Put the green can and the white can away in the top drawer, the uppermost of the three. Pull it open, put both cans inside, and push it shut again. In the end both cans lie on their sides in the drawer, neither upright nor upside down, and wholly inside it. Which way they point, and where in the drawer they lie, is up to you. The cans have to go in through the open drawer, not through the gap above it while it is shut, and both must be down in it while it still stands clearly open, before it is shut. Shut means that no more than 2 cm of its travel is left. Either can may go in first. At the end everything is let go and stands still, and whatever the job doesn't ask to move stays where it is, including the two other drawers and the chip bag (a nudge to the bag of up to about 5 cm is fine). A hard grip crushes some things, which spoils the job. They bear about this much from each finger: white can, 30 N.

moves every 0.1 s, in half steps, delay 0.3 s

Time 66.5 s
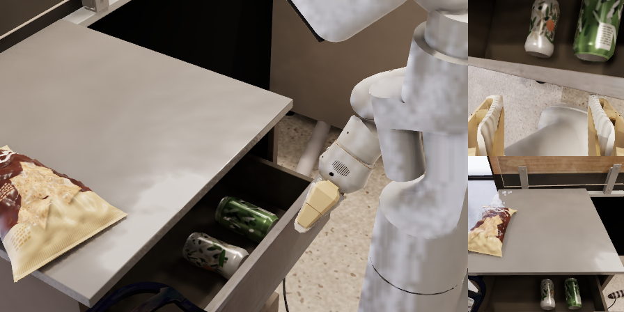C539 R532729484443577469472447420096e616616452

R456500527505498510500
R461500524503500508500
R468500519504500507500
R474500516503500506500
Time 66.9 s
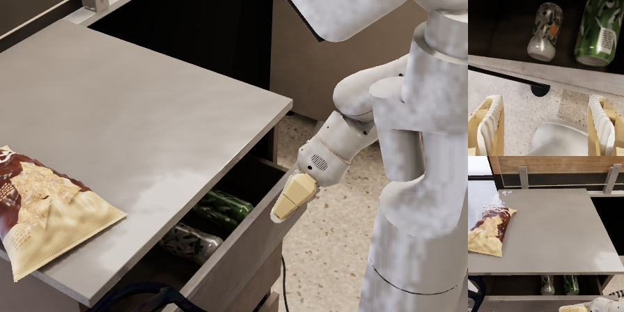C539 R521730491437573473477449417096e613617461

R483500509
R483500509503500503500
R483500509
R483500509502500504500
